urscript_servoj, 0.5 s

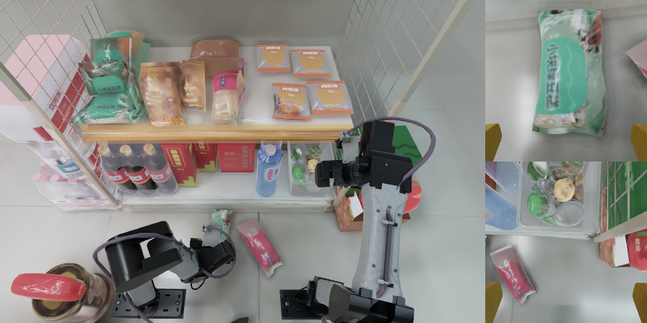R joints -13 75 93 -81 -6 -12, 275 -292 423, 47 1 -88, 3 -100 0, 93. L joints -62 101 17 18 -33 -48, 199 75 77, 65 -6 -76, -11 -99 -2, 93. Camera -97 -38 1048, 55 1 -83, 1 -100 -1
servoj([-0.2246, 1.3077, 1.6249, -1.4063, -0.1118, -0.2181]) # right
rq_move(2) # right
servoj([-1.0752, 1.7561, 0.3027, 0.3194, -0.5686, -0.8306]) # left
rq_move(3) # left

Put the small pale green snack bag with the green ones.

rq_move(0) # right
servoj([-1.0700, 1.7757, 0.2973, 0.3304, -0.5544, -0.8233]) # left
rq_move(0) # left
